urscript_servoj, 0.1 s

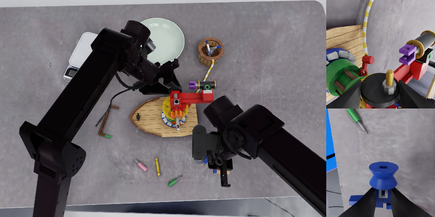R joints 34 94 72 -68 -12 -53, 220 -118 106, -16 18 -97, 98 -5 -17, 16. L joints -24 139 134 -73 45 -28, 411 -17 135, -19 -71 -68, 5 -69 72, 40. Camera 148 13 748, 32 0 -95, 0 -100 0
servoj([0.5887, 1.6482, 1.2574, -1.1912, -0.2172, -0.9211]) # right
rq_move(209) # right
servoj([-0.4269, 2.4200, 2.3406, -1.2746, 0.7873, -0.4812]) # left
rq_move(140) # left

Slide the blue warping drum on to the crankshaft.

servoj([0.6362, 1.6207, 1.2964, -1.1994, -0.2337, -0.5139]) # right
rq_move(255) # right
rq_move(255) # left
